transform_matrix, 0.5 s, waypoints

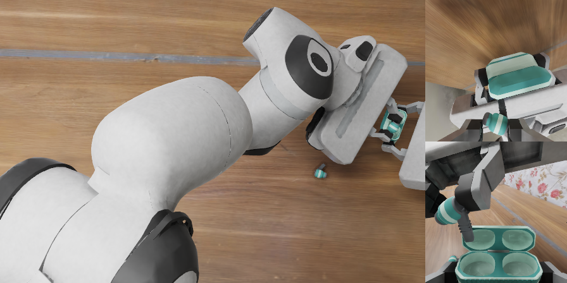R 539 -321 112, 38 81 -45, 91 -42 0, 61. L 518 -290 172, -37 -80 -48, 83 -52 22, 22. Camera 154 1 1008, 37 0 -93, 0 -100 0
right matrix: 0.191 0.907 0.376 0.539 0.411 -0.422 0.808 -0.321 0.891 0.000 -0.454 0.112; gripper: 0.061
left matrix: 0.420 0.827 -0.374 0.518 0.313 -0.519 -0.796 -0.290 -0.852 0.217 -0.477 0.172; gripper: 0.022

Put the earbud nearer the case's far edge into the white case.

right matrix: 0.189 0.907 0.377 0.540 0.412 -0.421 0.808 -0.321 0.891 0.002 -0.453 0.112; gripper: 0.055
left matrix: 0.403 0.845 -0.350 0.523 0.301 -0.484 -0.822 -0.304 -0.864 0.226 -0.450 0.168; gripper: 0.018
